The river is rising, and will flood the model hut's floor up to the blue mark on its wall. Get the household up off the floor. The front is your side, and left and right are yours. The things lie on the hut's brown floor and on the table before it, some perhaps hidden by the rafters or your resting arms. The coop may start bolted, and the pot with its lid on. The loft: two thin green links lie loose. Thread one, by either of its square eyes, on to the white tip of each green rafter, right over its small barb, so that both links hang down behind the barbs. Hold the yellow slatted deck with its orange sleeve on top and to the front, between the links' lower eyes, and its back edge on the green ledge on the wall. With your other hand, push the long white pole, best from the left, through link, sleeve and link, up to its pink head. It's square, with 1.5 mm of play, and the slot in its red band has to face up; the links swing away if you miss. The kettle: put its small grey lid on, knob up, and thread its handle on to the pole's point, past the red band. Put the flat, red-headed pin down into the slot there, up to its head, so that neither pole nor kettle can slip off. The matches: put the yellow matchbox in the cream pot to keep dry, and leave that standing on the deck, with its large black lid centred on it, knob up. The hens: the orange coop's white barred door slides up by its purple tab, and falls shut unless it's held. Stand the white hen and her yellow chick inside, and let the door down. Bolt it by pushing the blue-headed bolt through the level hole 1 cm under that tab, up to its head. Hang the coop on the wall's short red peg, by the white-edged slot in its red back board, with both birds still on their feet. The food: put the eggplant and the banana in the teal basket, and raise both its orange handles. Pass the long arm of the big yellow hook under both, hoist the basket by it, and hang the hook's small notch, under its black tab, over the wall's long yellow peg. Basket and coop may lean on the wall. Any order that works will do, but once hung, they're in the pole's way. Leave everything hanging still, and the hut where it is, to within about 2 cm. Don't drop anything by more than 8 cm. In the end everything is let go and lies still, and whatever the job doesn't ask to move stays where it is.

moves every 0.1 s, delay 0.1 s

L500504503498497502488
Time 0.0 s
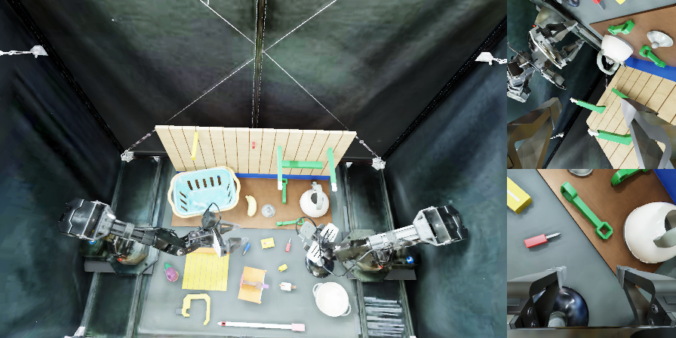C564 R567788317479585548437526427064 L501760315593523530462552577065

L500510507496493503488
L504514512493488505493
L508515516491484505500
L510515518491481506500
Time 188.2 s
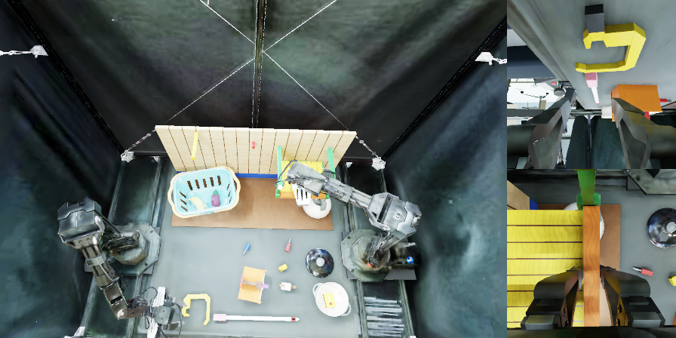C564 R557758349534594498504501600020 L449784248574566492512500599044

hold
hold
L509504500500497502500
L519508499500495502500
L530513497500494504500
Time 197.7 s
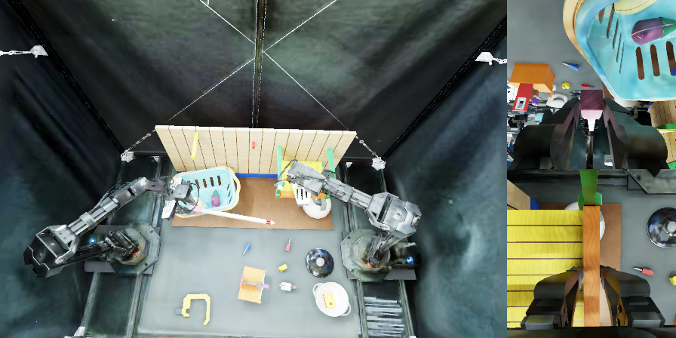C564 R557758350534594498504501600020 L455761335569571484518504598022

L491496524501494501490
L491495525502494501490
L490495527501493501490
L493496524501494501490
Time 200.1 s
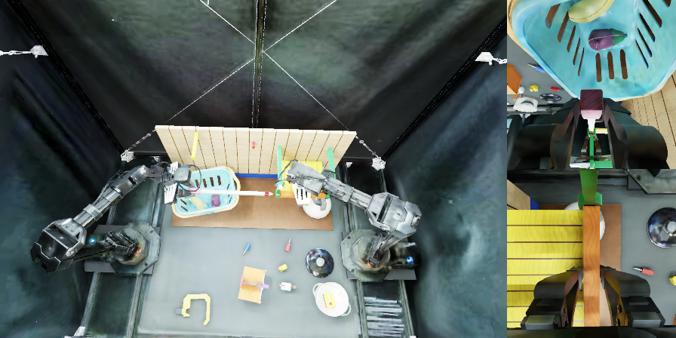C564 R557758350534594498504501600020 L453758353567574499502499600022

hold
L502500499499500499490
L504500498499501498490
L506499498
L508500498499501498490
L509500498
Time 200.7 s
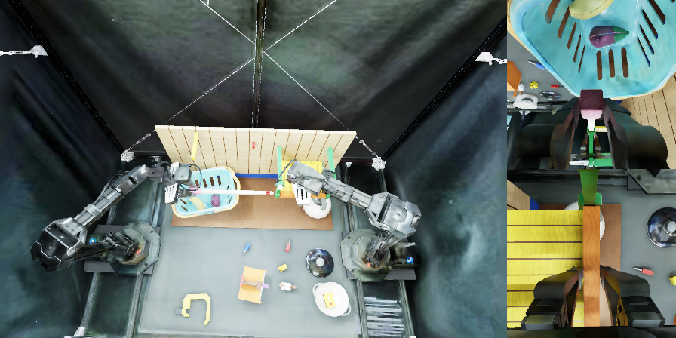C564 R557758350534594498504501600020 L455758352568573498502501600022

L510500499
L511500500
L511500500
L511499500
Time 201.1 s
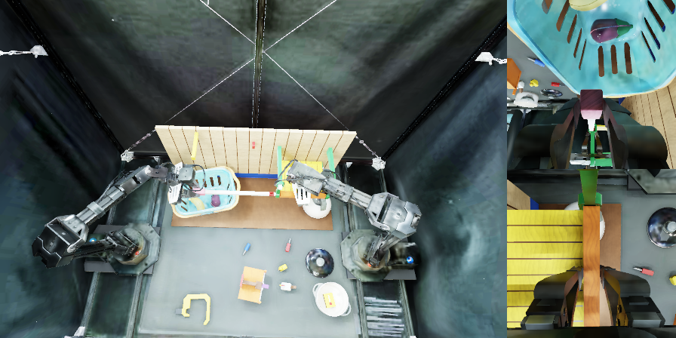C564 R557758350534594498504501600020 L458758352569573497503501600022

L509499500
L508499500
L507499500
L508499500
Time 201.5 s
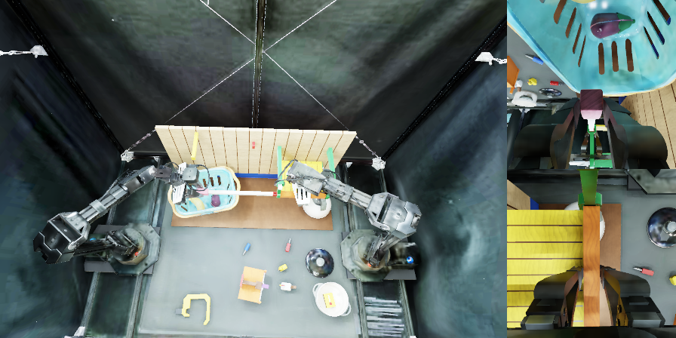C564 R557758350534594498504501600020 L461759352569573497503501600022

L508498500
L505498500
L503498500
L501498499
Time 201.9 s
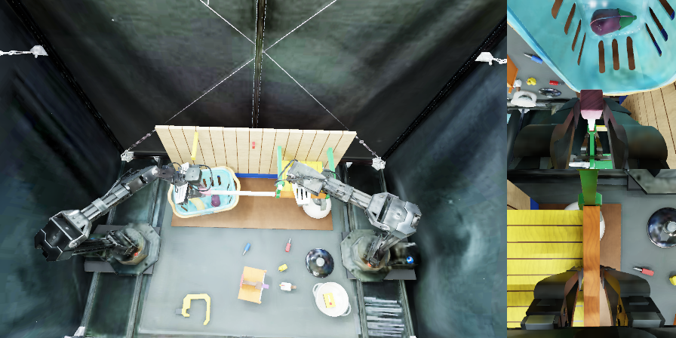C564 R557758350534594498504501600020 L463759352568573497503501600022

L501498500
L501498500
L501498499
L501498500
hold
L501498500
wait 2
L506499499
L511498499
L519498500
L523500499
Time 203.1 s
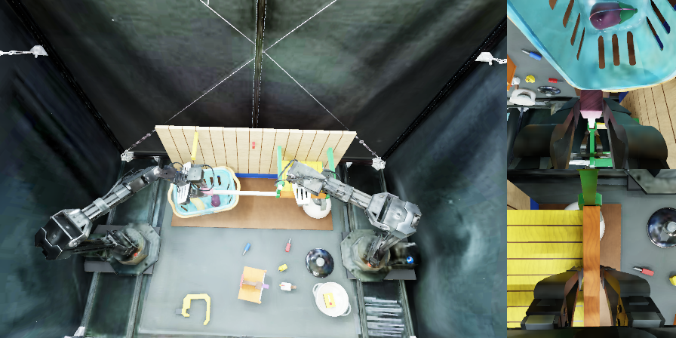C564 R557758350534594498504501600020 L466757352569572498502501600022

L527501499
L529501500
L531502500
L534502499
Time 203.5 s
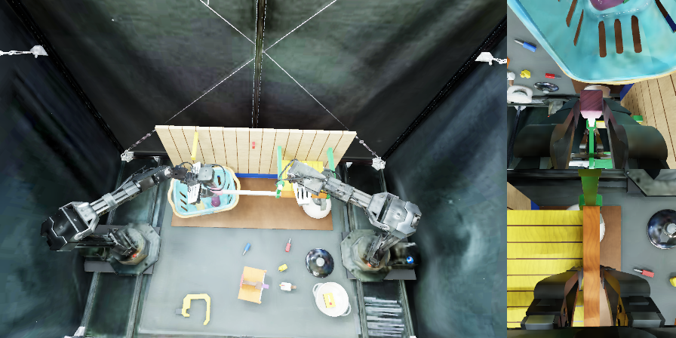C564 R558758350535594498505501600020 L476757352569572498502501600022

R497500498 L535502498
R497500498 L535501499
R498500499 L534501498
L533502499
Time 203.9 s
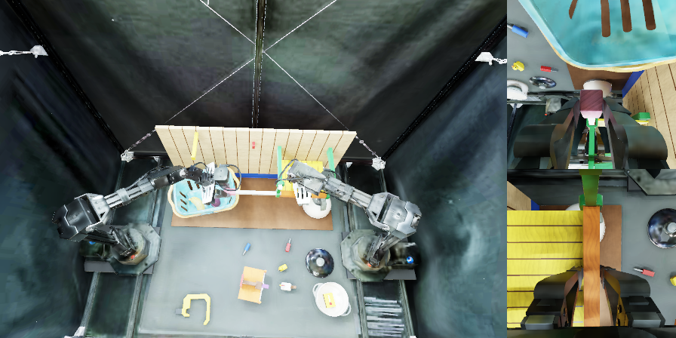C564 R557758350534594498504501600020 L488757352569572497502502600022

L529502500
L526502500
L523502501
L521502500
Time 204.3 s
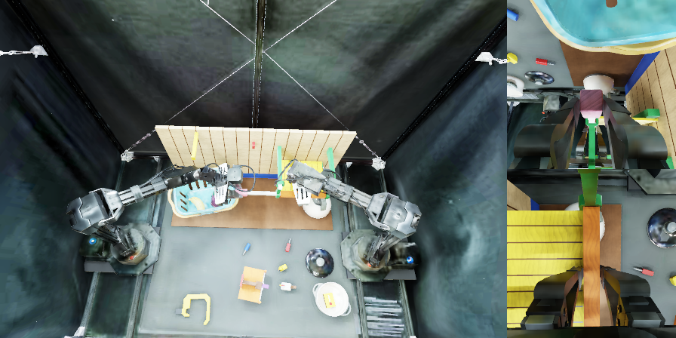C564 R557758350534594498504501600020 L499757351569572497502502600022

L519502501
L517502501
L516502501
L515501501
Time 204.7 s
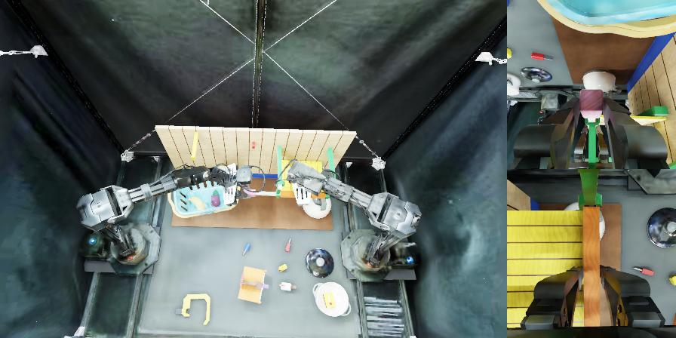C564 R557758350534594498504501600020 L506758351569572497503502600022

L513501501
L511501500
L508501501
L504501501
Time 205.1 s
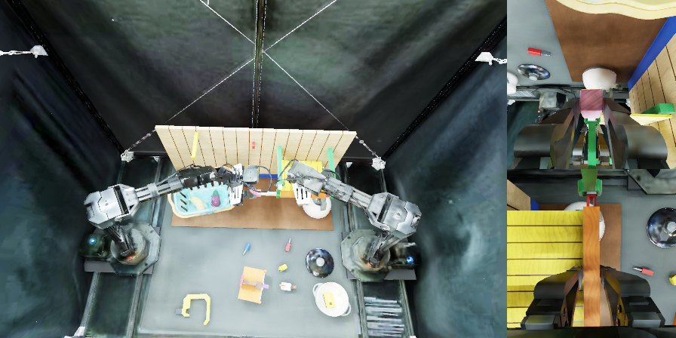C564 R557758350534594498504501600020 L511758351569572497503501600022

L504500500
L506500500
L507500499
L507500499
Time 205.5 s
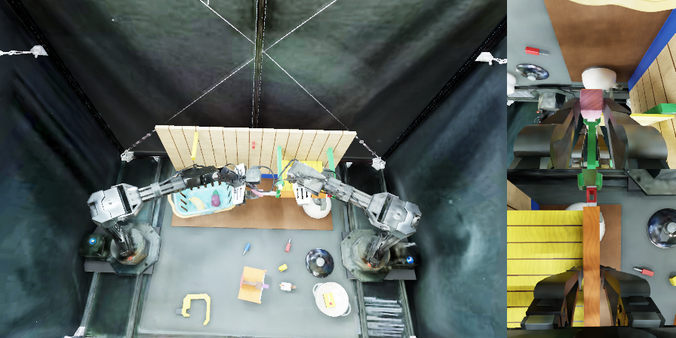C564 R557758350534594498504501600020 L513759351569573497503501600022

L505498499
L502497499
L501497499
L501497499
